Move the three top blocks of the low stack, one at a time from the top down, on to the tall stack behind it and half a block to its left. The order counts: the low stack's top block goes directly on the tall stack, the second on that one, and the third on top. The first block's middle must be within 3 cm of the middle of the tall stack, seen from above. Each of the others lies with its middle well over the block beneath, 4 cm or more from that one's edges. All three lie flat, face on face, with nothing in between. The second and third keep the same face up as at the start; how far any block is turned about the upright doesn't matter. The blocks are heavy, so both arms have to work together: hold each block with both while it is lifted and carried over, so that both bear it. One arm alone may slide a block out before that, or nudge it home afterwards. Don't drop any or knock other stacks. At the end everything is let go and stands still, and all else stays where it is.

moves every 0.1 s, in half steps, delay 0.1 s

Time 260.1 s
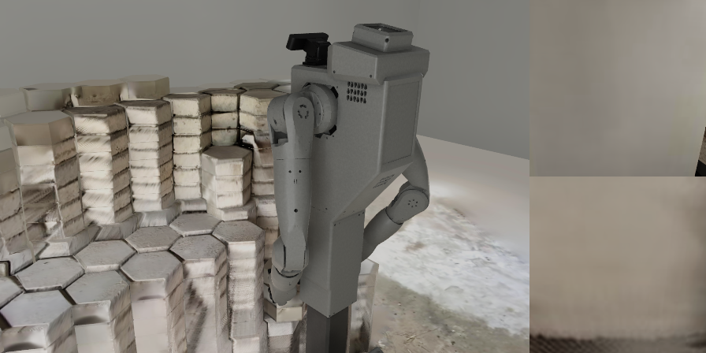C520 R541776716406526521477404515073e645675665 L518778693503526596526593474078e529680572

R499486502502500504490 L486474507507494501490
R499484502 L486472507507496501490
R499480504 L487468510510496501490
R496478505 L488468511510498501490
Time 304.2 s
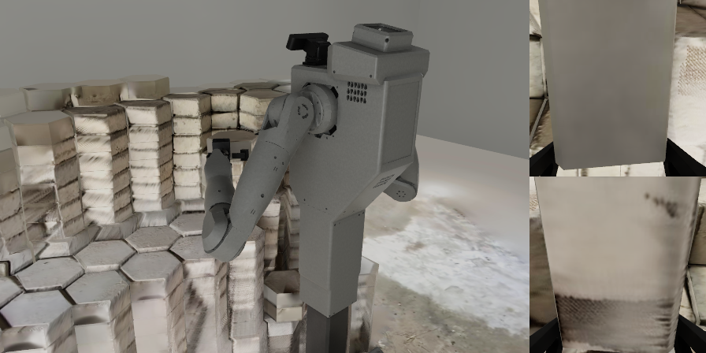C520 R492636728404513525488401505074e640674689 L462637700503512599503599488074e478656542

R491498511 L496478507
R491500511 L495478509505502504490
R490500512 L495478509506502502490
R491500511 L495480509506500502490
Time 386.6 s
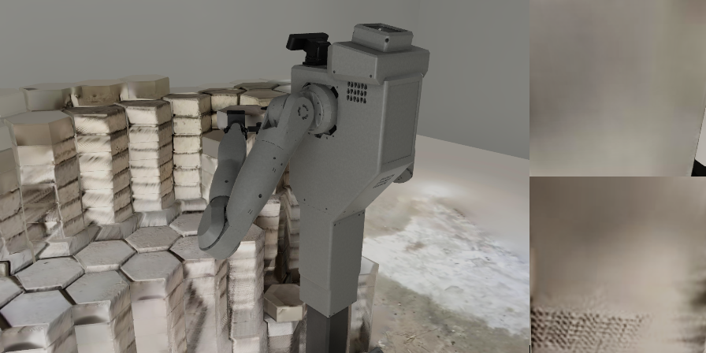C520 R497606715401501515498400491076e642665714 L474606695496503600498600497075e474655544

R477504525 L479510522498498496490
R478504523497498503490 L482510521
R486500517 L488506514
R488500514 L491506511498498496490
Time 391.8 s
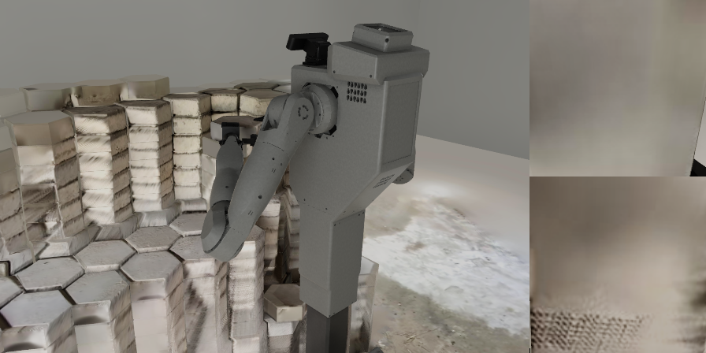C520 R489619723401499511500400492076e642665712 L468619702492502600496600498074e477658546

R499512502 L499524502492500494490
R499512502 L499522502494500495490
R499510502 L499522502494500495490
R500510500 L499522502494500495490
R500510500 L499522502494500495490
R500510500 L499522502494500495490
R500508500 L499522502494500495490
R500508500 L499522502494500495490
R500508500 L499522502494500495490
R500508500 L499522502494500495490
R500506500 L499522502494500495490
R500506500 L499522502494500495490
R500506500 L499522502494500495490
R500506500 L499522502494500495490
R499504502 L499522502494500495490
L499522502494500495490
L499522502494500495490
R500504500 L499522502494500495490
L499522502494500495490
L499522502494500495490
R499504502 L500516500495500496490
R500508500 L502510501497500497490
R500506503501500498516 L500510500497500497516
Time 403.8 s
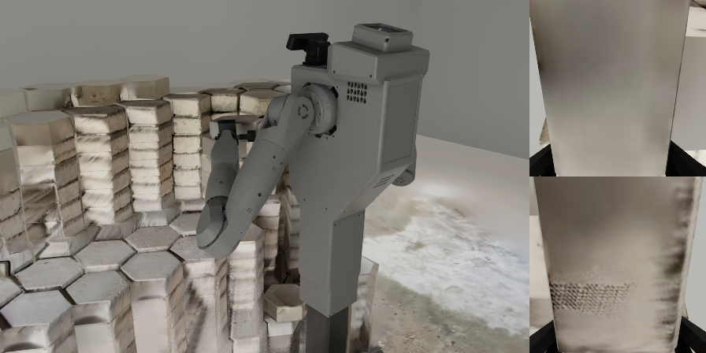C520 R495617723403508523493400505074e643666709 L466617696495511599504599490074e474654542

R500500500500500500490 L500500500
L508502491
L514496483
L519496477
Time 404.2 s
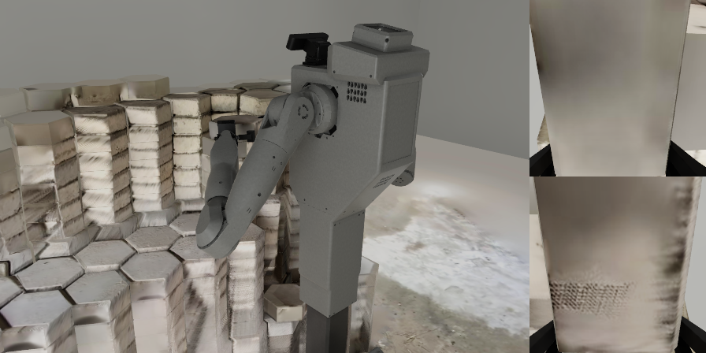C520 R495617724403508523493400504074e642667710 L466618697494511599504599490075e473654542

L518494484
R502498504 L528490479
L523494485
R502498504 L535488477
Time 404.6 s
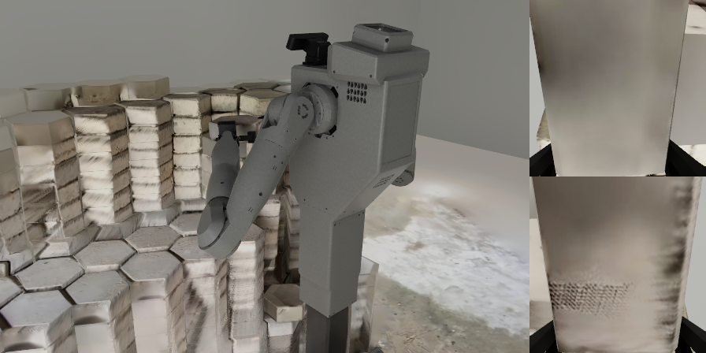C520 R495618723403509522492400503074e642667710 L466618695493511599504599489075e475653540

R503498503 L525494482
R503496505 L522492492
R500494506 L533488483506506500490
R502496504 L526494485506504500490e518496481
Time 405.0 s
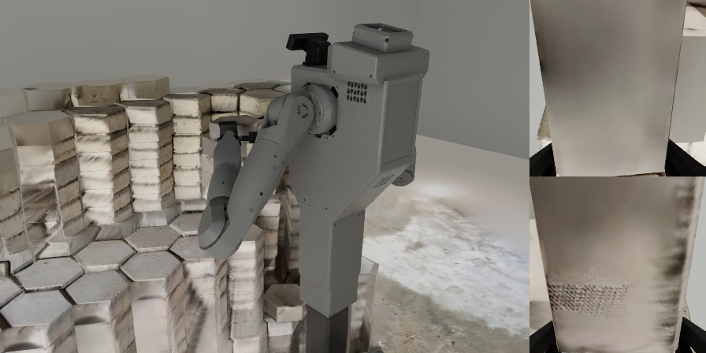C520 R495618723403509522491400504074e642666710 L467618694492512599504599488075e475653539

R502494504 L531486484506506500490e517496483
R500494503 L523492488506504500490
R502494504 L529486488506506500490e513498488
R500494503 L521490491504504498490
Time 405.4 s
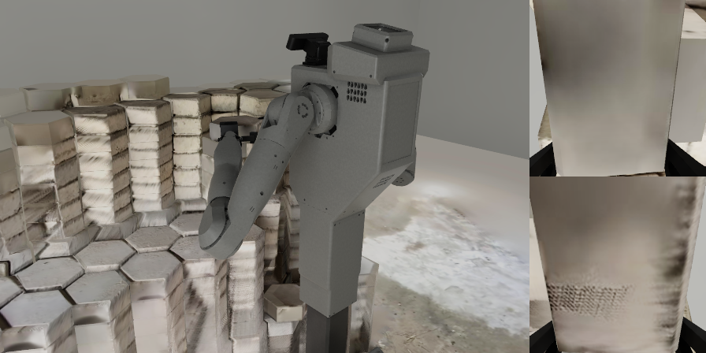C520 R495618723403509522491400504074e643666710 L468619693492512599504599488075e476652538

R500492503 L526486488506506500490e513498488
R500494500 L518492491506504500490
R500494503 L523486491506506500490e511500491
R500494500 L515490494506504500490
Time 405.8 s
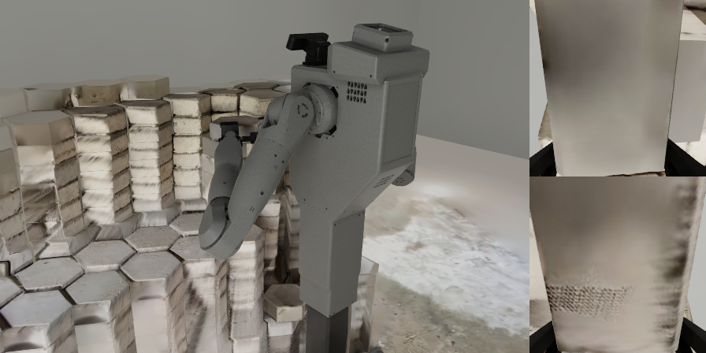C520 R495618723403510522491400504074e643666710 L468619693492512599504599488075e476652538

R500494503 L521486494504506498490e511500493
R500494500 L515492494504504498490
R500494503 L514490496
R500494503 L514490496
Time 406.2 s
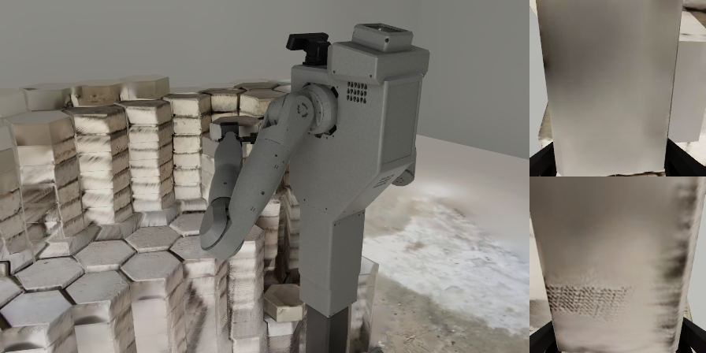C520 R495619723403510522491400504074e643666710 L469619693492512599504599488075e477652537

R500494503 L513490497
R500494503 L513490497
R499492504 L512484502504504501490
R498490506 L509482505506506502490
R498488509 L506480508506506502490
R497488510 L504480511506506502490
R495486509 L501476514507506504490
R496488505 L501478511510504503490
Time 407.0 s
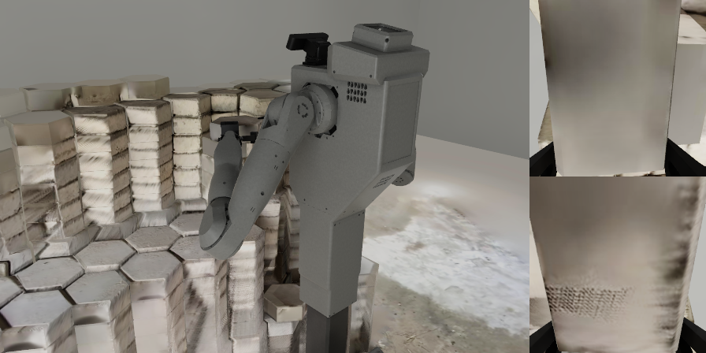C520 R495618724403510523490401505074e642666710 L469618693494513599504599487075e476652538

R496486499 L500480506510502503490
R498488496 L500480503509502502490
R497488495 L502480504509502502490
R498486496 L500480503509502502490
R497486495 L500480503509502502490
R497486495 L500482503509502502490
R497486495 L500480503510502503490
R498486496 L500480503510502503490
R498488496 L500480503509500502490
R497486495 L500480503509500502490
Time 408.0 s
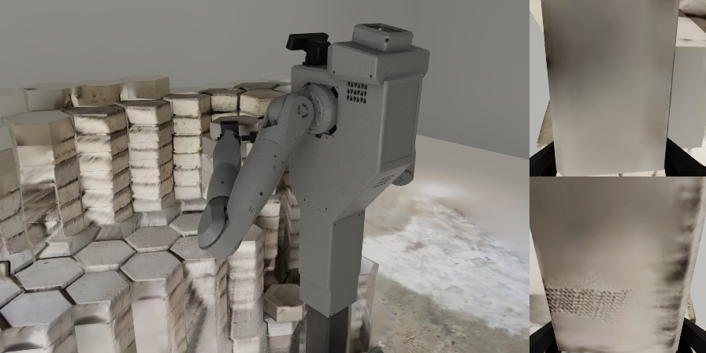C520 R495619725403511523490401505074e642666711 L469618694496513599504599487075e475652539

R497486495 L500482503509500502490
R497486495 L500482503509500502490
R497486495 L500482503509500502490
R497482495 L495474509509502502490
R497476495 L488466514509502502490
R495476493 L490466512509500502490
R500500500500500500490 L500500500500500500490
R500500500 L500500500500500500490
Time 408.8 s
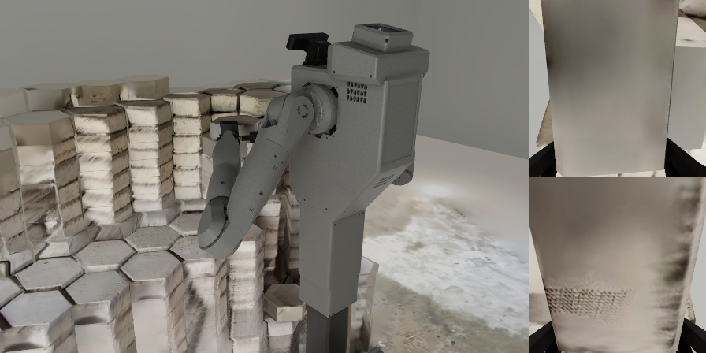C520 R494618725404512524489401505074e641666711 L469618694496513599505599487075e475652539

R500498497
R500498497
R500496497
hold
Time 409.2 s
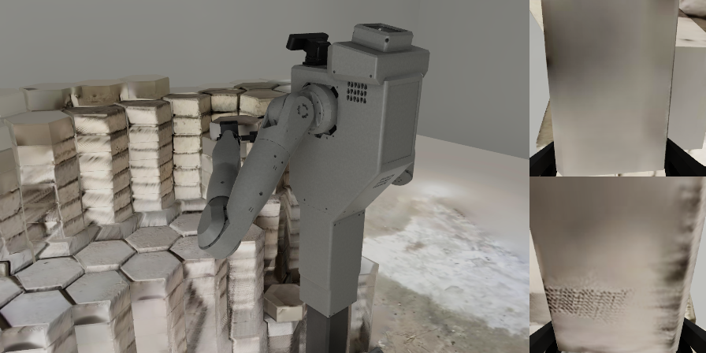C520 R494618725404512524489401505074e641666711 L469618694496513599505599487075e475653540

R500496497 L500492500
R501496496 L500486500
R501494496 L499482502
R501494496 L499478502
R501494496 L499478502
R502494494 L498480499
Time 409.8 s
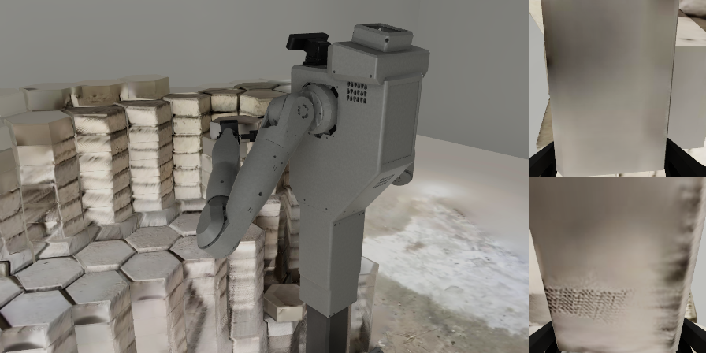C520 R495618725404512524490401507074e641666711 L469618694496515599504599486075e474653541

R502494494 L498482499
R502496494 L498482499
R501496496 L500482500
R501496496 L498482499
R501496496 L498482499
R501496496 L498482499
R503496497 L500484500
R501496496 L498482499
R501496496 L498482499
R501496496 L500484500
R503496497 L500484500
R503496497 L498482499
R500492497 L496480502
R498488499 L495478506
R497488503 L489476509
R495488503 L487476512507498501490
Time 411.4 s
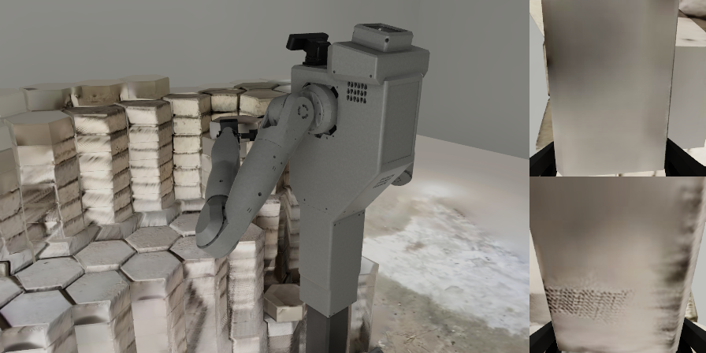C520 R495618726404512524489401508074e641667711 L469617695497516599505599484075e473653541

R495488503 L484478513507498501490
R494490500 L485480508509498502490
R495490496 L486478507507498504490
R495490496 L486480504507496504490
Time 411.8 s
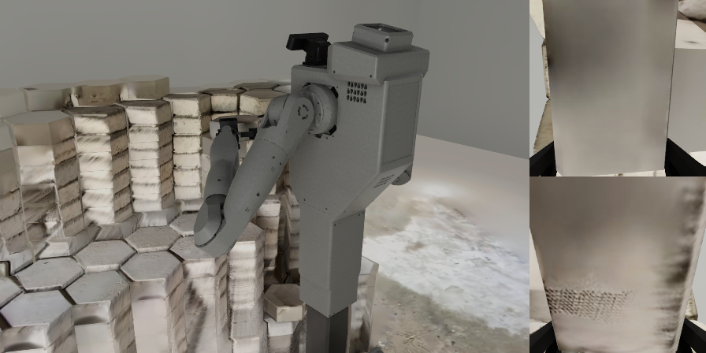C520 R494617727404513525488401507074e640666712 L469617696498517599506598483075e471653543

R495490496 L486480504507496504490
R495490496504496501490 L486480504509496502490
R495492496 L486480504507496504490
R497492495 L489480504507498504490
R498494496 L489480504507498504490
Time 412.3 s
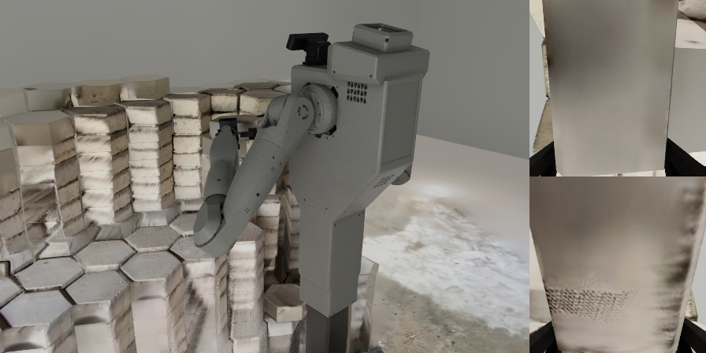C520 R494617727404513525488401507074e639666713 L468617696498517599506598484075e471653543

R498494496 L489480504507498504490
R498494496 L487480503507496504490
R498494496 L487480503507496504490
R498494496 L489480504509498505490
R498496496 L489480504509498505490
R498494496 L489480504507496504490
R501496496 L490478502507496504490
R501496496 L490480502506498505490
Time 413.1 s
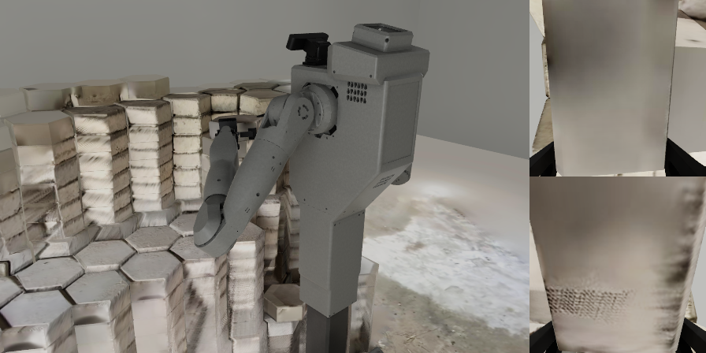C520 R494617727404513524488401506074e639666713 L468617696498516599507598484075e471653544

R501496496 L492480501506498505490
R500496497 L493480502507498504490
R500496497 L493480502507498504490
R500496497 L492480501506498505490
R500498497 L493480502506498505490
L493480502507498504490
L493480502507498504490
L493480502507498504490
L493480502507498504490
R499498502 L491480505507498504490
R497498503 L487480510507498504490
R495498506 L483480514507498504490
R492498509 L482478516507498504490
R492500509 L482478516507498504490
R491500511 L483478514509498505490
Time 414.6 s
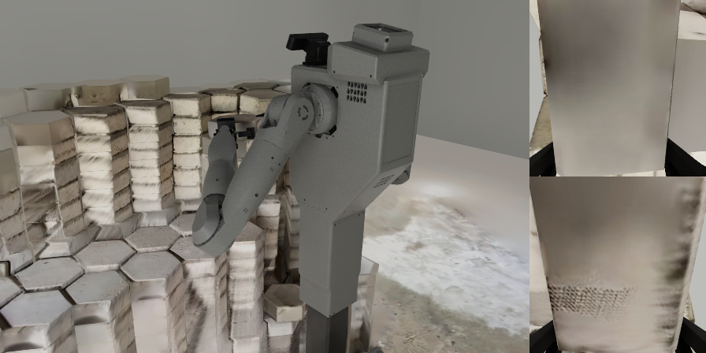C520 R493617727404512524488401505074e639666713 L466617698497517599507598483075e470654545

R495502509 L487476510509498505490
R495500509 L487476510509500505490
R494502510 L485476511509500505490
R494502510 L487476510509500505490
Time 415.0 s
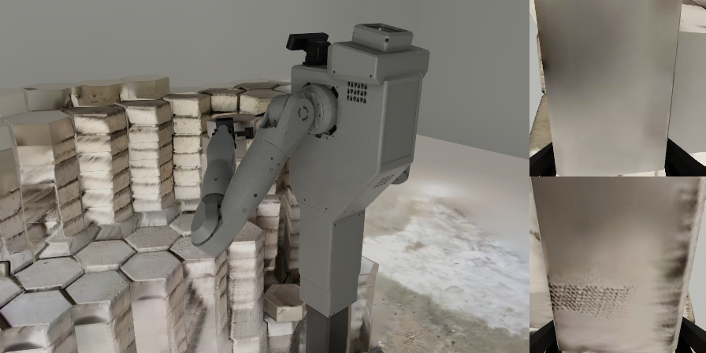C520 R492617728404512523488401504074e638666714 L464617699497517598507598483075e469654547

R494502510 L485474511509498505490
R494500513 L486474514509498505490
R495500512 L488474511509498505490
R498502509 L491474505509498505490
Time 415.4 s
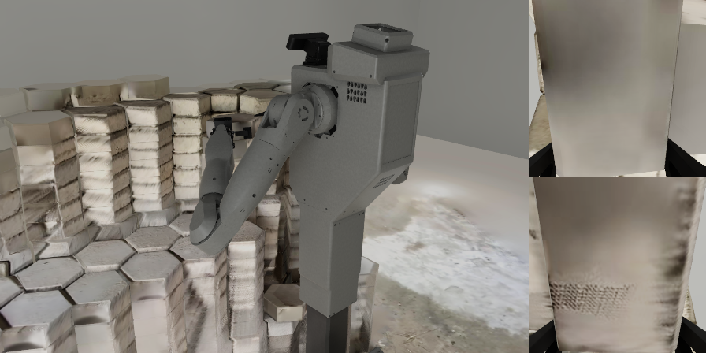C520 R491617729404512523489401504074e637666715 L463617701497517598507598483075e468654549

R499502507 L493474502509498505490
R500500506 L493474502509498505490
R500502506 L493474502509498505490
R499502507 L493474502509498505490
R499500504 L493474502509498505490
R499502504 L495474503509500505490
R500502506 L495474503509500505490
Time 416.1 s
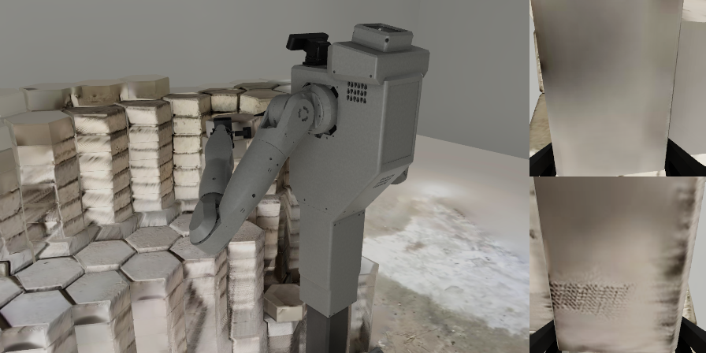C520 R491617729403512523488401504074e636666715 L463617701497517598507598483075e467654549

R500502506 L495474503509500505490
R500502506 L495474503509500505490
R500500506 L496474502510500503490
R499500504 L496474502510500503490
R499502504 L496476502510500503490
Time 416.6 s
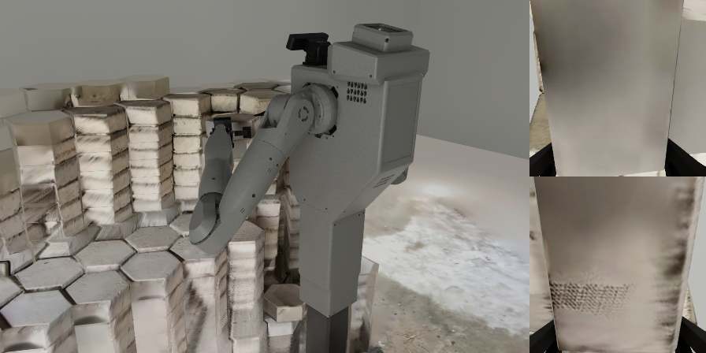C520 R491617729403512523488401505074e636667714 L462617701497518598507598483075e467654549

R500502503 L496476502509498505490
R502502504 L497476503509498505490
R499502507 L495478506507498504490
R497500510 L494480508507500504490
R493500512 L489480509507500501490
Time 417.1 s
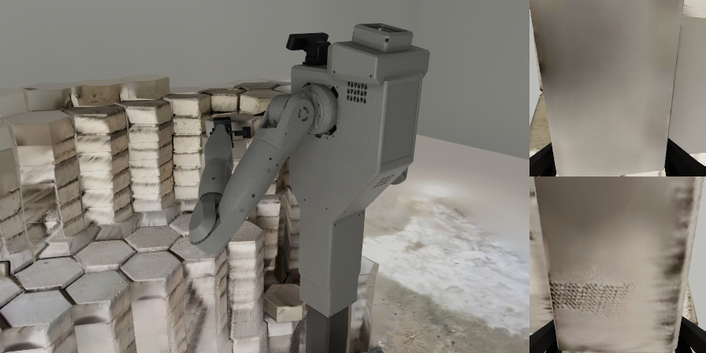C520 R491617729403512523489401505074e636667715 L462617702496517598506598483075e467654550

R491500514 L488480511507500501490
R494504510 L494484508509498502490
R498508506503500503490 L497490503509498502490
R502514501 L500496500510498503490
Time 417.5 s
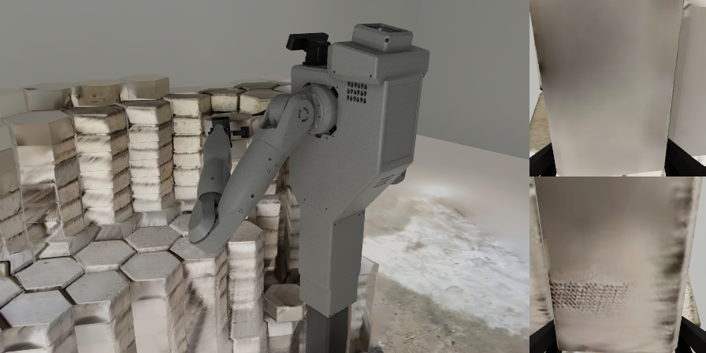C520 R489616731403512523489401506074e634667715 L461617703497517599506599484075e466655551

R503518500503500505490 L501502498510500503490
R503520500 L503506497510500503490
R503520500502500504490 L503508497509500502490
R503518503 L503506500507500498490
